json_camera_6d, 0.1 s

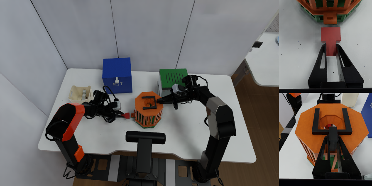R 109 42 867, -97 20 16, -9 -83 54, 12. L -98 132 971, 76 29 58, 8 84 -53, 15. Camera 933, 0 -55 -84
{"right": {"position": [0.109, 0.042, 0.867], "rotation": [-0.242, -0.512, -0.824, -0.087, -0.835, 0.544], "gripper": 0.012}, "left": {"position": [-0.098, 0.132, 0.971], "rotation": [0.639, -0.454, -0.621, 0.082, 0.843, -0.532], "gripper": 0.015}}

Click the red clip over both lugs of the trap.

{"right": {"position": [0.108, 0.044, 0.870], "rotation": [-0.255, -0.514, -0.819, -0.081, -0.833, 0.547], "gripper": 0.000}, "left": {"position": [-0.093, 0.132, 0.973], "rotation": [0.640, -0.457, -0.617, 0.084, 0.841, -0.535], "gripper": 0.000}}
